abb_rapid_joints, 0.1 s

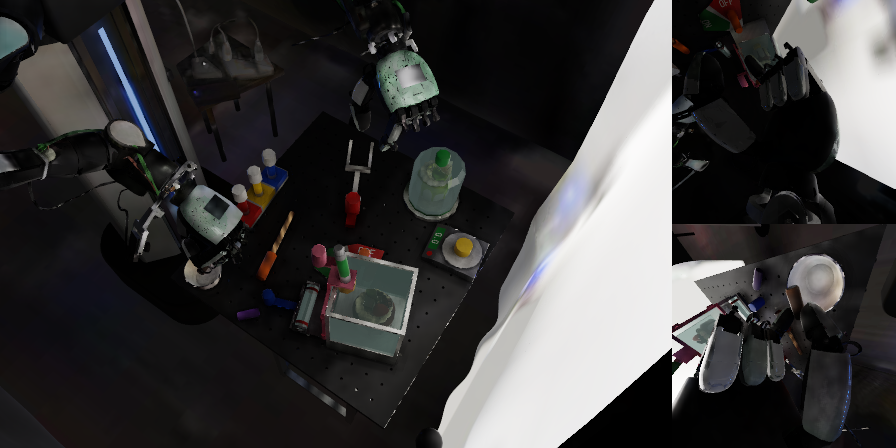R joints -37 -50 18 -95 -66 24, 309 -183 63, -4 17 -98, -99 -17 1, 10, tips 42 91 66, 44 53 71, 24 75 5, 38 75 -8, 53 71 -22. L joints -1 -47 53 19 24 32, 442 127 176, -21 -60 -77, 94 -34 0, 35, tips 21 -104 76, 22 -43 77, 16 -73 12, 32 -74 0, 49 -73 -10. Camera 724 -396 902, -28 41 -87, 82 57 0
T_ROB_R: MoveAbsJ [-36.7,-50.2,18.4,-94.8,-65.6,23.8], vmax, fine, tool0;
T_ROB_R: g_MoveTo 10.4;
T_ROB_R: Set_thumb [41.6,91.0,65.8];
T_ROB_R: Set_index [43.8,53.4,70.8];
T_ROB_R: Set_middle [24.3,74.7,5.0];
T_ROB_R: Set_ring [37.6,74.8,-8.4];
T_ROB_R: Set_little [52.6,71.2,-21.9];
T_ROB_L: MoveAbsJ [-1.2,-47.2,52.7,18.7,24.1,31.8], vmax, fine, tool0;
T_ROB_L: g_MoveTo 34.8;
T_ROB_L: Set_thumb [21.0,-104.1,76.3];
T_ROB_L: Set_index [22.1,-42.6,77.4];
T_ROB_L: Set_middle [16.1,-73.3,12.4];
T_ROB_L: Set_ring [32.2,-74.0,0.1];
T_ROB_L: Set_little [49.3,-72.9,-10.0];

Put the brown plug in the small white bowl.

T_ROB_R: MoveAbsJ [-37.7,-47.6,17.2,-96.0,-64.1,25.1], vmax, fine, tool0;
T_ROB_R: g_MoveTo 0.0;
T_ROB_R: Set_thumb [41.6,91.1,65.9];
T_ROB_R: Set_index [43.8,53.3,70.8];
T_ROB_L: g_MoveTo 41.2;
T_ROB_L: Set_thumb [21.1,-103.6,76.2];
T_ROB_L: Set_index [22.1,-43.4,77.1];
